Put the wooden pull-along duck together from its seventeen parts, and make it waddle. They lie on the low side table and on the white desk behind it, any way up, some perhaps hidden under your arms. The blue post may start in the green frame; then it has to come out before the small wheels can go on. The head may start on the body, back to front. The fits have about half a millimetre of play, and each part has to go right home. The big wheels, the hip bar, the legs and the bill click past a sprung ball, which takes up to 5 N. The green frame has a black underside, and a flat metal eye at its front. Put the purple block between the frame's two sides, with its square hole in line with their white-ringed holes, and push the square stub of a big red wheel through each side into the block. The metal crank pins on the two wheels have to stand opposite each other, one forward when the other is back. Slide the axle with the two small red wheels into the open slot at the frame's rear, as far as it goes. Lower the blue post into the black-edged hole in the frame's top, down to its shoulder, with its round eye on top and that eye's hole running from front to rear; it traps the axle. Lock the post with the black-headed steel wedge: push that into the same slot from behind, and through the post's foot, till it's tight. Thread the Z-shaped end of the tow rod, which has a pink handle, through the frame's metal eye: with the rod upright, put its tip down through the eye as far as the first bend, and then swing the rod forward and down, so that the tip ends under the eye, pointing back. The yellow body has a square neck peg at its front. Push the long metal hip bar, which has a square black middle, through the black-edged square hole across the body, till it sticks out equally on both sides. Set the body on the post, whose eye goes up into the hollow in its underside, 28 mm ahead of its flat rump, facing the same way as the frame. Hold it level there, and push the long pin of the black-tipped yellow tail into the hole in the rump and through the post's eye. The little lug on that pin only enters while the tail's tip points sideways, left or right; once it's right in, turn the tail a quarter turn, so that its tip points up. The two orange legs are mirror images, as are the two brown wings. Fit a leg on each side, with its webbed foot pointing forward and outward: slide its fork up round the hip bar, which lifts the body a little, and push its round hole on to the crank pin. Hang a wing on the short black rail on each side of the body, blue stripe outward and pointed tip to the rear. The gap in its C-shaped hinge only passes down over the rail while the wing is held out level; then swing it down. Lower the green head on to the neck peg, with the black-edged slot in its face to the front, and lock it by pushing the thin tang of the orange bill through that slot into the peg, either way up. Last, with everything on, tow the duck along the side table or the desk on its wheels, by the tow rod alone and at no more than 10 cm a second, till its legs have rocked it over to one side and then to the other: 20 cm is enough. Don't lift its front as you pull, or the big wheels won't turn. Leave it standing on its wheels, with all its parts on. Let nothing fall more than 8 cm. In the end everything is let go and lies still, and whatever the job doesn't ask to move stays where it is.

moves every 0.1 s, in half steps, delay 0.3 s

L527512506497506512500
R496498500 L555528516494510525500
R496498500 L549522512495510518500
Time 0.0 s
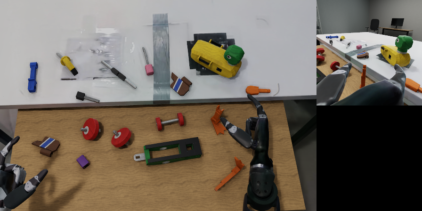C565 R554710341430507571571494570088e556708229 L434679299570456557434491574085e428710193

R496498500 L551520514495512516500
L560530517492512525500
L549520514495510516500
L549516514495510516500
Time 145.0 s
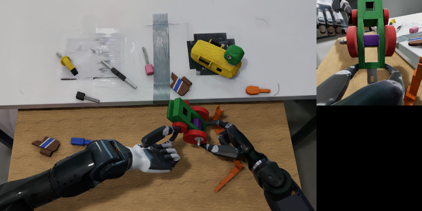C565 R534724328403520511514515598052e591694238 L515700324560502580522596481000e421689274

R500504496 L500498504500498500512
R500504496 L498498504500498500507
R500504496 L498496504
R500504496 L498496504
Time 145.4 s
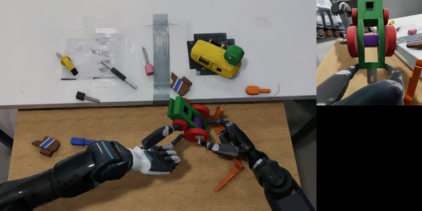C565 R534723329403520512515514598052e591694239 L515701323561504579521596480037e421689274

R500504496 L500498504
L500498504
hold
L492498495
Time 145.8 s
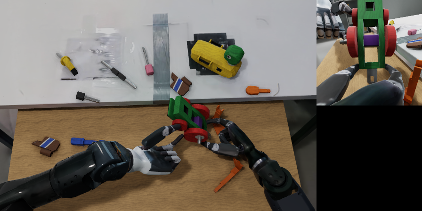C565 R534723329403520512515514598052e591694239 L515701323560504580521596480039e421689274

L485498487
L481498483
L485504485
R504498506 L489508483
R504498506 L490512479
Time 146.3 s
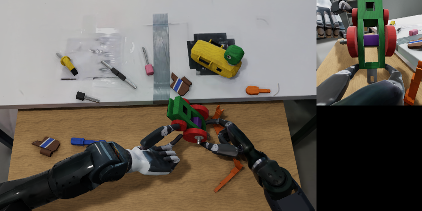C565 R534722328402519511514514598052e591694239 L514700323560502580522596481039e420689274

R504500504 L490510475
R504500504 L490510473
R502500504 L492512473
R502498504 L496512478
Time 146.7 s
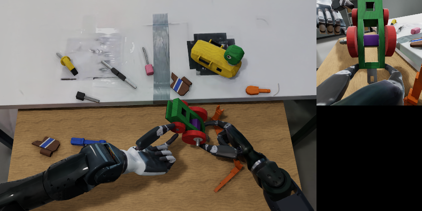C565 R533723327403520510513515598052e591694239 L511699322559502581522596482040e418688273

L499514482
L501514484
L501514484
L503512484
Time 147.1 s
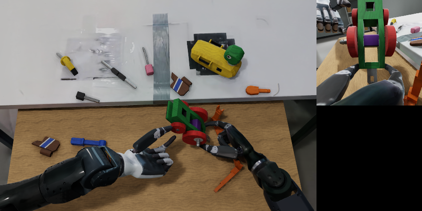C565 R534724328403520510514515598052e591694238 L510699321558501581523596482040e416689272

L503512484
L503508488
L501506492
L502504494
L500504496
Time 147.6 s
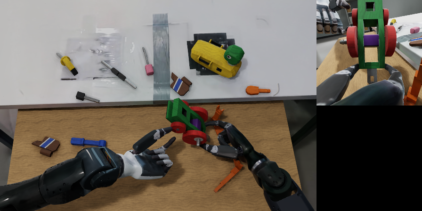C565 R534724328403520511514515598052e591694238 L510699320559502581522596481040e416689272

hold
hold
hold
hold
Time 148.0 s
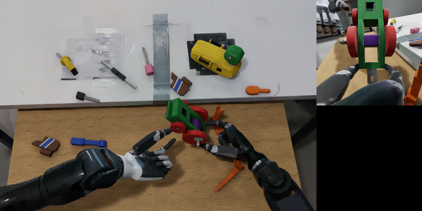C565 R534724328403520511514515598052e591694238 L510700320559503581522596481040e415689271

L477474516516494497500
L452450532532490494500
L441440539538486493500
L441442539536486493500
L450442532536488493500e480512471
L456440531536488495500e490520469
L462442525534488493500
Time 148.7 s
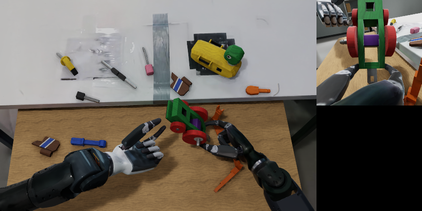C565 R534724328403520511514515598052e591694239 L502691325553485583526597501040e410688269

L465440521534488493500
L465438515536490493500e500520474
L465436515538490495500e506524471
L467440509536490495500
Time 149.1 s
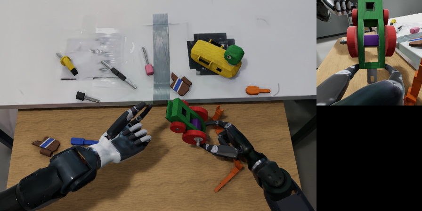C565 R534724328403520511514515598052e591694239 L494679331546462581527592528040e407690264

L472442502536490495500
L472438498536492497500
L472440496536492497500e507516481
L471440492538490499500e511518481
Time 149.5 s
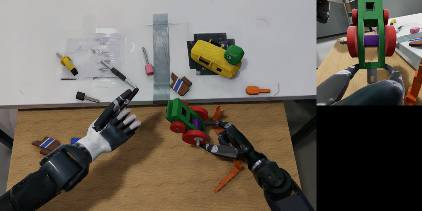C565 R534724328403520511514515598052e591694239 L487666333539441571526581553040e407693261

L473444488536490499500
L481448481536494501500
L480446479536494501500
L480450477536492503500e505510488
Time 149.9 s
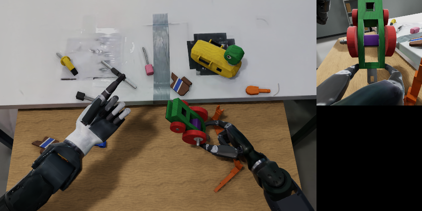C565 R534724328403520511514515598052e591694239 L481654332535424555522563574040e407694258

L482452475539492505500e509512487
L486458473537492505496
L490462471535494505500
L494466468535494507500
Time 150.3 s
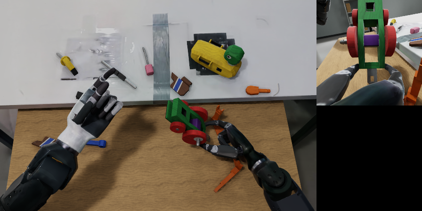C565 R534724328403520511514515598052e591694239 L477643328535413534516542589040e406695257

L495468466537494509500
L495472464535492509500e507510489
L497476464535492509500e511512489
L503482464533494512500
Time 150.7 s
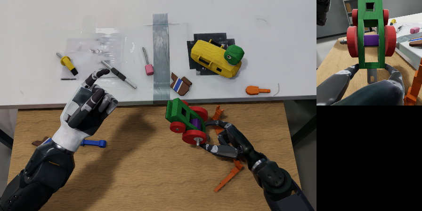C565 R534724328403520511514515598052e591694239 L477636321540409513511519598040e406696255

L509486461533494513500
L511492463533494515500
L513496463533494515500e511510491
L517502465531494518500e513512491
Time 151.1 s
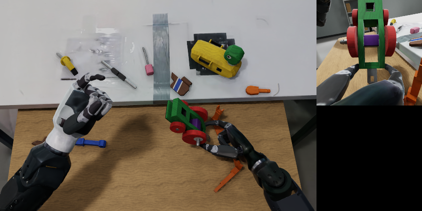C565 R534724328403520511514515598052e591694239 L477632314548412493505495600040e407697254

L518506469531492518500
L524512470530494520500
L524514472530494522500
L524520476530492522500e510508497
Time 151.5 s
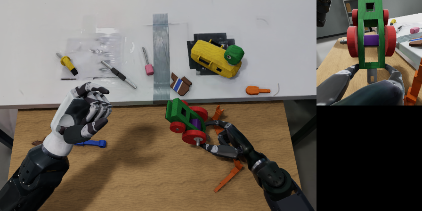C565 R534724328403520511514515598052e591694239 L480631306559423475503471596040e407697253

L527524480528492524500e514510497
L525524486524492522500
L521526490519494519500
L518522495515494515500
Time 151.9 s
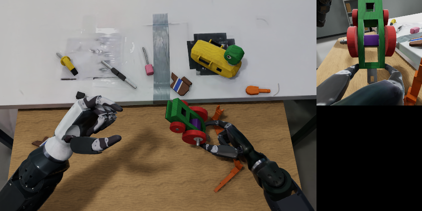C565 R534724328403520511514515598052e591694239 L485635300572441464504451587040e407697253

L516518497511496513500
L512514495509498511500e514508497
L510514497509498509500e516510495
L508510501507496508500
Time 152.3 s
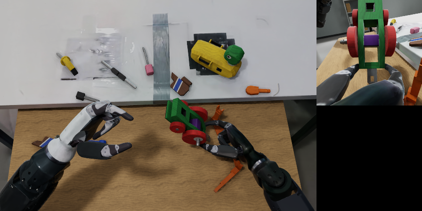C565 R534724328403520511514515598052e591694239 L489639299580455461506442581040e408698253

L510514499507498508500
L510514499507498508500
L508510499505498508500
L504506500
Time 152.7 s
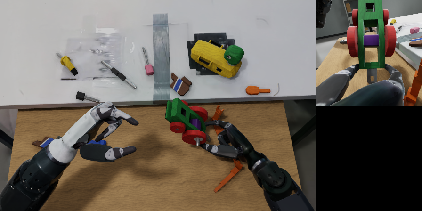C565 R534724328403520511514515598052e591694239 L491642298584463460509437577040e409699253

Le512508497
Le512508497
hold
hold
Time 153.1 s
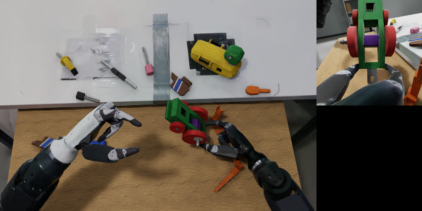C565 R534724328403520511514515598052e591694239 L492644298586467460511436576040e409699253

hold
L512520501509494511500
L524542502518490525500
L525552506518490531500
L525554508518490531500
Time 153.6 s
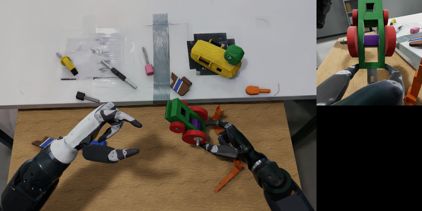C565 R534724328403520511514515598052e591694239 L492644298587469461511435575040e410699252

L519558517517490533500
L519558519515490533500
L516558523513488533500e500496506
L514558523513486533500e502498506
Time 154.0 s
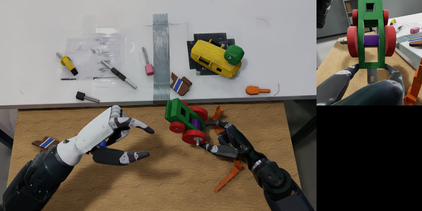C565 R534724328403520511514515598052e591694239 L497655299594492465519429567040e410699253

L510560529510486531500
L508562529511488533500
L503564534509486533495
L497562534507484534495
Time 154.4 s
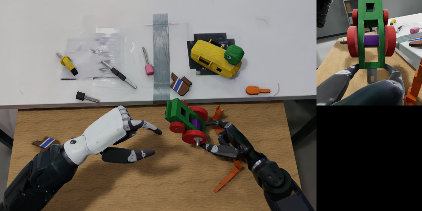C565 R534724328403520511514515598052e591694239 L500667304595517475529428563040e409698254

L493562537505484534500
L489560537505484534500
L492534525504490522500
L490534523502490520500
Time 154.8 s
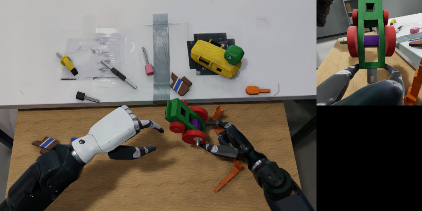C565 R534724328403520511514515598052e591694239 L501680311591540487539433563037e409697255

L482548531502484528500
L488534523502490520500
L486534523502490520500e512506501
L476544532502484528500e520510500
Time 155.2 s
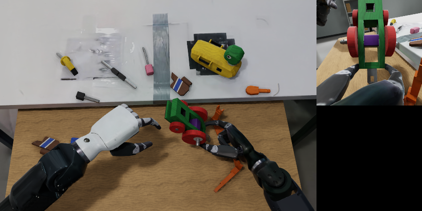C565 R534724328403520511514515598052e591694239 L498690316583556497544439565037e409696257

L471552534498478530500
L470552532498478530500
L468552529496480530500
L466546525496480530500e534518495
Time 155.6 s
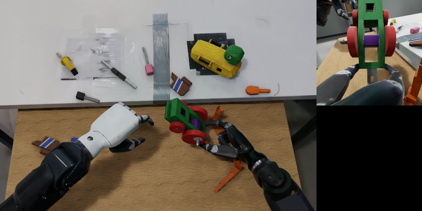C565 R534724328403520511514515598052e591694239 L494698322571571506548446569037e410696258

L462542525496480530500e541526491
L465540521494478525500
L463546513492478527500
L457540513494476527500
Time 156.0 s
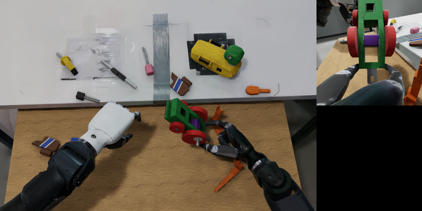C565 R534724328403520511514515598052e591694239 L485708329551585516547458578037e413697259

L457536511494476527500e541520491
L457530511494476527500e549524488
L462530503492476523500
L460534497490476525500
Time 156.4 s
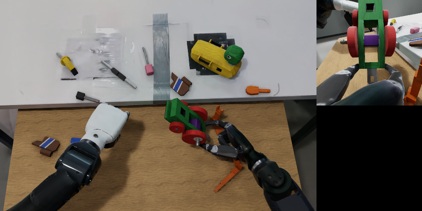C565 R534724328403520511514515598052e591694239 L475717332530594519540469586037e418700258

L458528495490474527500e545518490
L460522495492474525500e555520486
L487514493493486511500
L487518487491486511500
